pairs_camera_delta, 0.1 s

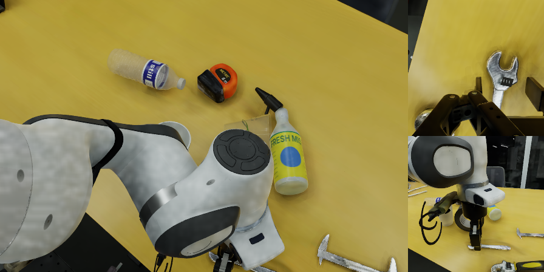R 47 212 789, 0 56 83, 29 -79 54, 57. Camera 796, 0 -56 -83

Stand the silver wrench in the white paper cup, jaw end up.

position x=-19 y=-4 z=-7 rotation rx=+0.1 ry=-0.1 rz=-0.3 grip=-1
